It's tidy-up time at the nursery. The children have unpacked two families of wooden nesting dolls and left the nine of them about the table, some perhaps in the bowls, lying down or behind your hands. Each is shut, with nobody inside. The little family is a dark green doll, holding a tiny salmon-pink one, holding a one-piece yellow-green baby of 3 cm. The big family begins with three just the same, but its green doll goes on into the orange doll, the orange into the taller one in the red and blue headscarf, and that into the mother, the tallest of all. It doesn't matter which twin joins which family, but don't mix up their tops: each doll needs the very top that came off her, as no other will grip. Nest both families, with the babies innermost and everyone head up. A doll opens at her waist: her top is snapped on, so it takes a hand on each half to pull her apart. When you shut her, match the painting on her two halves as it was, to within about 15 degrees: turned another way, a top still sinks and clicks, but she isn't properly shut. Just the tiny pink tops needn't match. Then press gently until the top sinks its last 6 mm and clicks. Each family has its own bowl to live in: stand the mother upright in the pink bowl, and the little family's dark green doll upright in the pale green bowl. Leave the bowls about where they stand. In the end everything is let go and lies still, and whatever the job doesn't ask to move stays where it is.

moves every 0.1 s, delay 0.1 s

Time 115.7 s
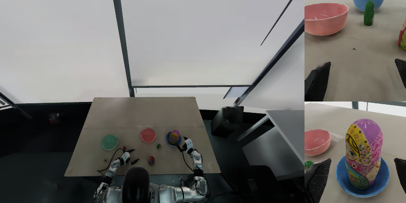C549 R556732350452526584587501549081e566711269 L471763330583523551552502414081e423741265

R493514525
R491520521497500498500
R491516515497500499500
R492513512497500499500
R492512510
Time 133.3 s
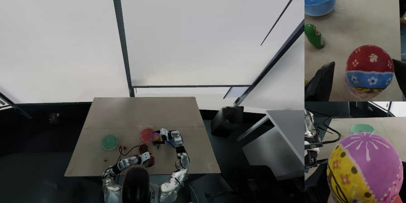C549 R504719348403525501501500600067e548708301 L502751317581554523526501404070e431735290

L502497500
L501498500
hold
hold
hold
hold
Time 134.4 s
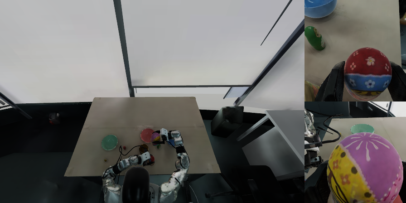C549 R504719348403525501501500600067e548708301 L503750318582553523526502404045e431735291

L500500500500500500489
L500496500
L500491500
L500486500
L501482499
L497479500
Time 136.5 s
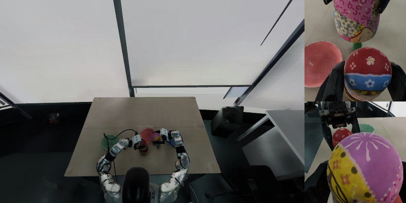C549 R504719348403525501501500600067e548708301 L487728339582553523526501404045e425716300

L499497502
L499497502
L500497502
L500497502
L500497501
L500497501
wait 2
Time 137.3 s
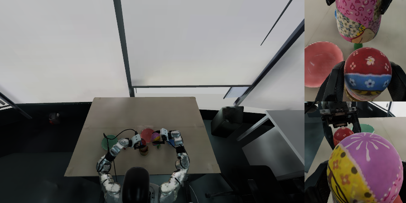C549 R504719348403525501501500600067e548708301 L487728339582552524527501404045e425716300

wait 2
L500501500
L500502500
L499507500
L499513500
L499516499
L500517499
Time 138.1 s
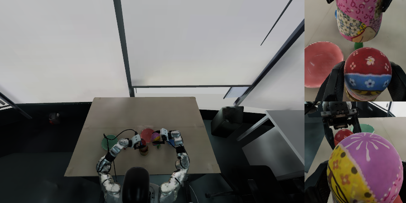C549 R504719348403525501501500600067e548708301 L487730340582551524527501404045e425718299

L501519499
L501520499
L500522499
L500522499
Re501494501 L500522499
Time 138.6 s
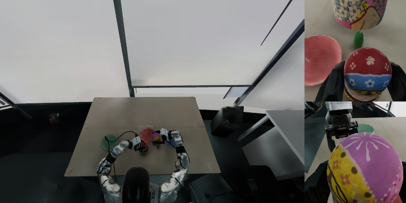C549 R504719348403525501501500600067e548708301 L487736339582551524527501404045e425721298

Re501493501 L500521500
L501521499
R499502500 L501522499
L501516498
L500509498
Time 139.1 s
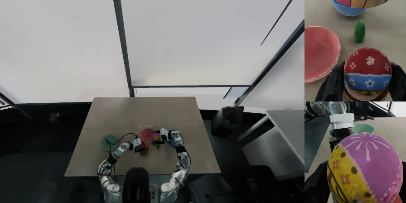C549 R504719348403525501501500600067e548707301 L487745340582551524527502404045e425725295

L501504497
L500504497
L500504497499501501525
L501504497499501501525
L500503498499500501517
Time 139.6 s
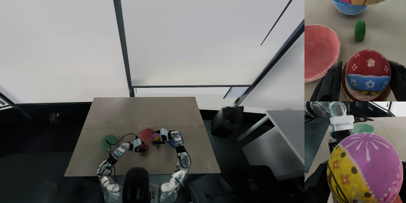C549 R504719348403525500501501600067e548707301 L487746340582551524527502404052e425725295

L500502499
L500502499
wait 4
L497499499
L493499498
R486501495 L488498496
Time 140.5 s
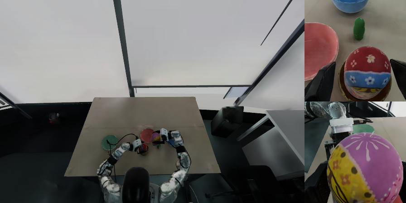C549 R504719348403525501501500600067e548707301 L487747339582552524527501404068e425726295

R472501490 L485495496
R453503481 L474491492502501495508
R442504477 L463489489503501492508
R451503479 L465487489505501490510
R463502483 L474484492506501490507
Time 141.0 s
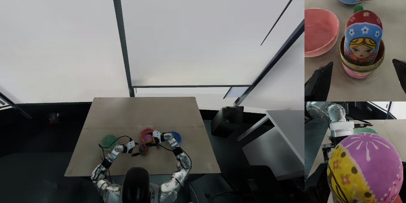C549 R491719344403525502502499600067e550708299 L476748336582552524528499404075e418725288

R481502491 L487486497505501493500
R491501495 L494490501503501497500
R497500498 L498494502
R497500498 L498497502
R497500498 L498497501
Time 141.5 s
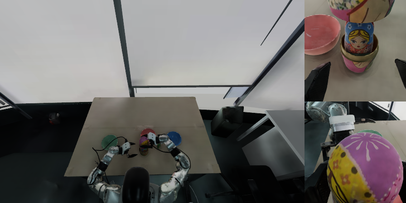C549 R482720341403526501501500600067e549708300 L470745334586544524526502404081e414724283

R498500499 L498497502
L499498501
L499498501
hold
hold
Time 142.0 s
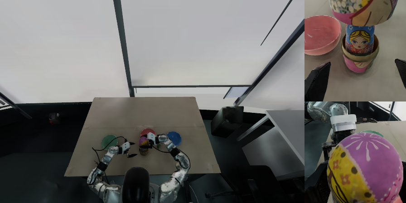C549 R482719340403525501501500600067e548709300 L470744334587544525527502404081e414724283

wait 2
R500502500
R500503500499500500490
R499512499
R499520499
R501525500500500502490
R504526500501500505490
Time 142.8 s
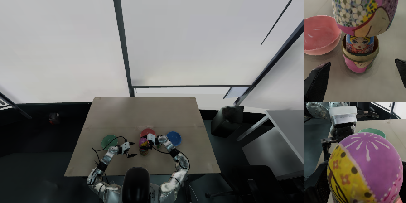C549 R481724340403524500501502600067e548712300 L470744334586544525527502404081e414724283

R506524501501500508490
R507521500502499509490
R506514501502499508490
R505509501502500506490
R503504501502500503490
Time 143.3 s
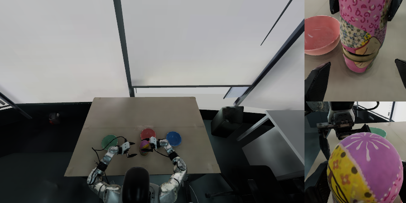C549 R484734340401513501501502600067e546720298 L470744334586544525527502404081e414724283

R501501499
hold
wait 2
R498501499
R497502499
R496502499500500499490
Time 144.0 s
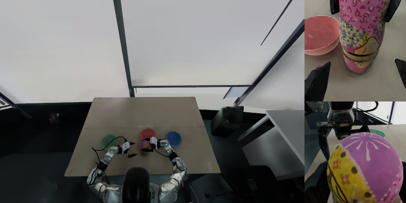C549 R484735340401511501501501600067e545721297 L470744334587544525527502404081e414724283

R496503499500500498490
R496504499500499496490
R496504499499499495490
R496504499499499494490
R496504499500500494490
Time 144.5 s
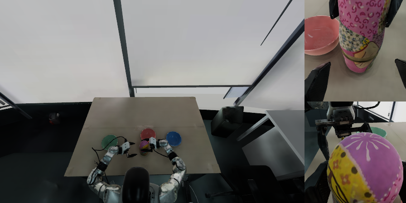C549 R482736340401515500500501600067e545720298 L470744334587544525527502404081e414724283

R497504500500500493490
R497504500500500492490
R497505500499500493490
R498507499499499494490
R499508500499500496490
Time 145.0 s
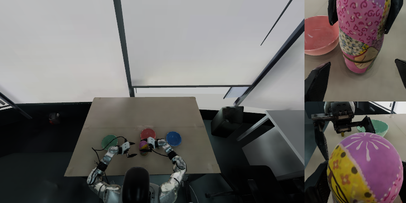C549 R481737340403524500500501600067e545718299 L470744334587544525527502404081e414724283

R499508501499500497490
R499509501
R499511500
R500510500
R501509499498500497490
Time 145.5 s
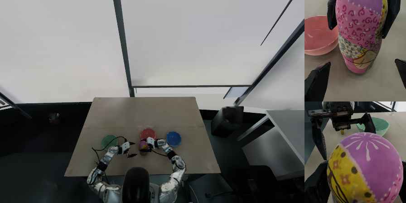C549 R480738340403524500500501600067e544719299 L470744334587544525527502404081e414724283

R501509498498500497490
R500505499
R500505499
R501505499
R500505499
R500505499
R501504499
R501504499
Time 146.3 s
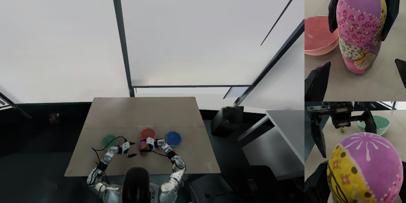C549 R480739340403526500500501600067e544719300 L470744334587544525527502404081e414724283

R501503499
R501503499
R501504499
R501504499
R501503499
R501503499
R501503499
R501503499
R501501499
R502498499500500501490
R502493499
R502488499
R502482499
R501476500
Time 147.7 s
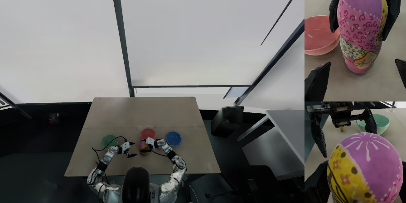C549 R481739340404528500501502600067e545718299 L470744334587544525527502404081e414724283

R499477502503500504490
R497479502504499505490
R498482503504500505490
R498483503504500505490
R498483503504500505490
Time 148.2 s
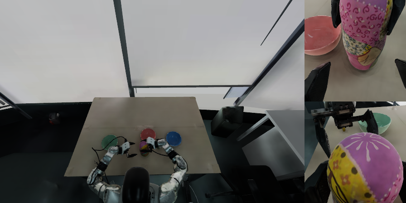C549 R481737339404529499500504600067e546717299 L470744334587544525527502404081e414724283

R498484503503500505490
R498487502503499504490
R499492501502499502490
R500496501
hold
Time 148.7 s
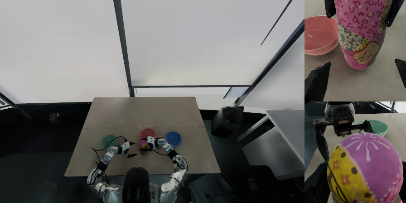C549 R481734340403526500501501600067e546716299 L470744334587544525527502404081e414724283

hold
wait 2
R501487506500506500490
R503473511500511500490
R506460526500520500490
R508455539499526501490
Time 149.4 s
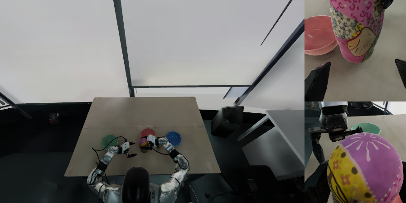C549 R482727343404526509509500600067e547713300 L470744334587544525527502404081e414724283

R513472555498530501490
R518491565498531500490
R520510567498529500490
R521517563499525499490
R515516540500516498490
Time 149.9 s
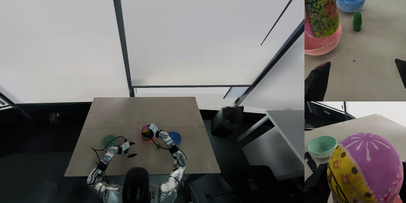C549 R487718364414524544546502589067e545708303 L470744334587544525527502404081e414724283

R511513520501508497490
R504508505501502497490
R500506501
R499505499
R498504499
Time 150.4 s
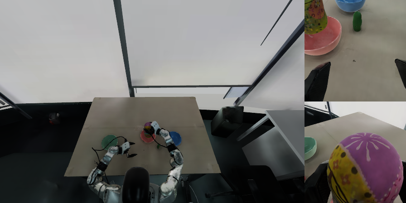C549 R491722374422525557559501581067e540709305 L470744334587544525527502404081e414724283

R498505499
R498504499
R499503499
R500502500
hold
hold
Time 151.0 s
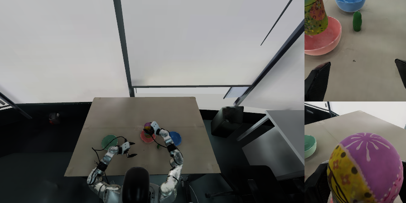C549 R491723374422526556558500581067e540709305 L470744334587544525527502404081e414724283

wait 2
R499512500
R498520500
R499521500
R501517501
R501514500
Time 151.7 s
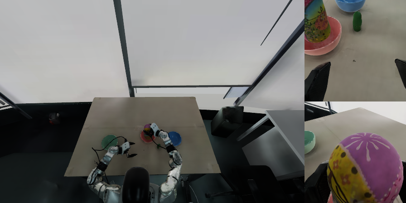C549 R490729374421527556558500581067e539712305 L470744334587544525527502404081e414724283

R500513500
R500509500
R500508500
R501508500
R500509500
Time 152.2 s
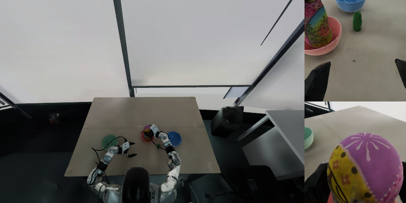C549 R490734374422526556558500581067e537715305 L470744334587544525527502404081e414724283

R501508500
R500507500
R500507500
R500505500
R501503500
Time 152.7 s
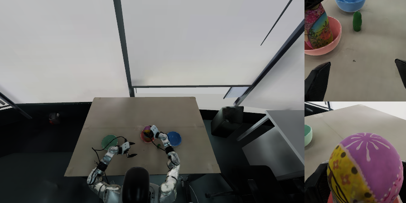C549 R490737374422526556558500581067e536716305 L470744334587544525527502404081e414724283

R500502499499500500517
R499501499499500500517
R499502499499500500512
R501503499
R501503499
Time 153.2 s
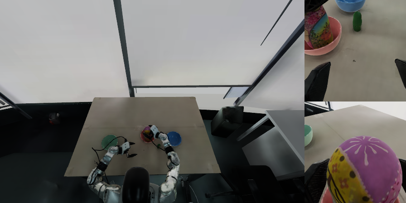C549 R490737374421525556558499582081e536716305 L470744334587544525527502404081e414724283

R501503499
R501502500
hold
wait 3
R502499499 L490509495500500499491
R503497498 L480518489500500499491
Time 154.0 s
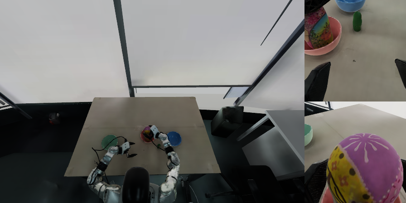C549 R490737374421526556558500581081e536716305 L470744334587544525527502404081e414724283

R503495495 L465530482501499499478
R504494495 L457535479503500498482
R505493495 L455537478503500498476
R504492495 L456535479504500498484
R505491494 L466528483503500499485
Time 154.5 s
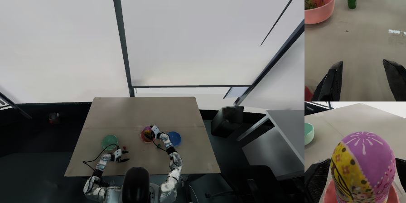C549 R493736372421527556558500582081e540715303 L454759325588541525527500404047e412727272

R505490494 L474522487502500500492
R512484490 L486512492
R518479486 L493508494
R517475475500498500500 L498504496
R510474466499496500500 L499504496
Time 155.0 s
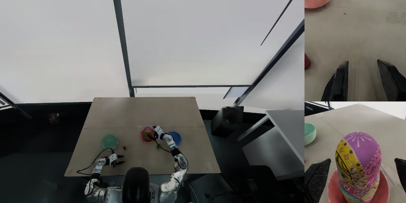C549 R500731368422528556559500581081e548713299 L446765322588540526527504404036e413730269

R494481450498492497488 L500504496
R481488439497489494488 L500504497
R460506448497487493484 L500502498
R448521463497487492490 L500502498
R442535482497489492487
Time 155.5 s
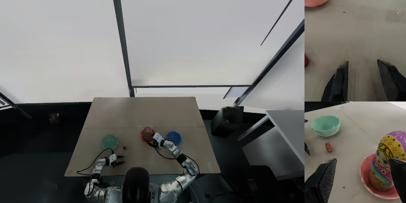C549 R494727348418536545548500588064e556708292 L446766321588540526527503404036e413730269

R446542494498491490491e463524526
R448546501498493491488e455525525
R451546504498494490492
R454543506499494490489
R455542505499494490492
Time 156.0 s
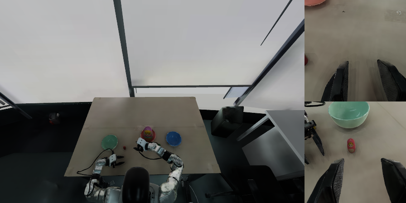C549 R467745343417548528532501595045e539717303 L446766321588540526527502404036e413730269

R467533505500495493493
R477525505501497495500
R490513505501499497500
R495504502
R499499502
